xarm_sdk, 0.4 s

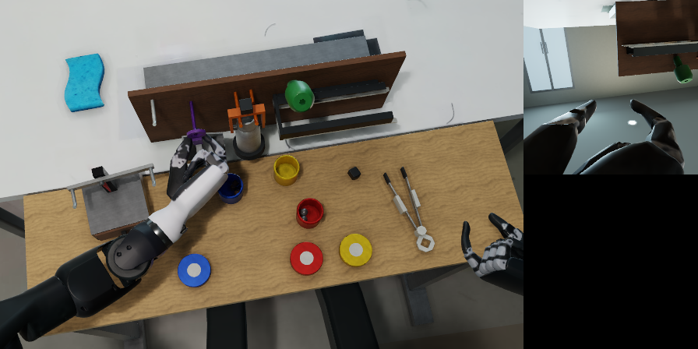R 342 -303 152, 98 19 -8, -18 98 6, 35, tips 6 94 173, 8 147 188, -6 95 121, -25 98 124, -43 98 120. L 546 121 136, 99 13 -6, 13 -99 -7, 15, tips 4 118 162, 5 160 167, 14 112 108, 34 115 106, 51 120 104. Camera 182 60 1021, 31 -4 -95, -13 -99 0
right.set_servo_cartesian([342.2, -302.9, 152.4, 145.5, 84.2, 156.2])
right.set_gripper_position(327)
right.move_thumb(6.4, 93.5, 172.9)
right.move_index(8.0, 147.0, 187.5)
right.move_middle(-6.4, 94.5, 120.7)
right.move_ring(-24.5, 97.9, 123.8)
right.move_little(-42.9, 98.3, 119.8)
left.set_servo_cartesian([545.5, 121.4, 136.0, -132.2, -84.7, -40.5])
left.set_gripper_position(138)
left.move_thumb(4.3, 118.2, 162.0)
left.move_index(5.3, 159.7, 166.8)
left.move_middle(13.8, 112.1, 108.0)
left.move_ring(34.4, 115.3, 106.0)
left.move_little(51.3, 119.6, 104.3)

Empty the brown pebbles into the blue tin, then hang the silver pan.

right.set_servo_cartesian([342.3, -303.0, 152.5, 144.7, 84.2, 155.3])
right.set_gripper_position(372)
right.move_thumb(6.4, 93.7, 172.9)
right.move_index(8.1, 146.2, 187.4)
left.set_servo_cartesian([550.8, 123.6, 131.6, -132.8, -84.4, -39.5])
left.set_gripper_position(0)
left.move_thumb(4.3, 118.0, 162.0)
left.move_index(5.3, 159.2, 166.7)
